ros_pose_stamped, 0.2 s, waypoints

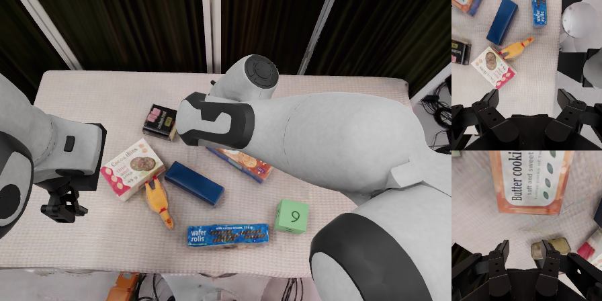R 596 54 91, 22 35 -91, -85 52 0, 48. L 324 246 306, -1 -3 -100, -100 -2 1, 85. Camera 180 2 852, 38 -1 -93, 4 -100 2
right_pose: {position: {x: 0.5960, y: 0.0542, z: 0.0912}, orientation: {x: -0.479, y: 0.852, z: 0.101, w: 0.183}}
right_gripper: {position: 0.0482}
left_pose: {position: {x: 0.3235, y: 0.2464, z: 0.3063}, orientation: {x: 0.715, y: -0.699, z: 0.008, w: 0.013}}
left_gripper: {position: 0.0850}

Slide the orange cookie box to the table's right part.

right_pose: {position: {x: 0.6009, y: 0.0625, z: 0.0842}, orientation: {x: -0.468, y: 0.857, z: 0.105, w: 0.187}}
right_gripper: {position: 0.0480}
